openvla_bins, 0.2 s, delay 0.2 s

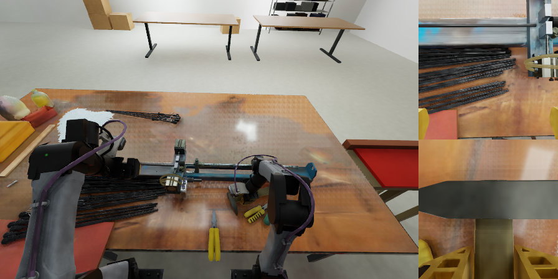R 150 282 798, -41 72 56, -28 -68 67, 28. L -301 99 562, 0 26 97, 100 2 -1, 93. Camera 799, 3 -70 -72

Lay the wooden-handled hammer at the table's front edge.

119 126 126 127 147 148 0 128 128 128 128 128 128 255
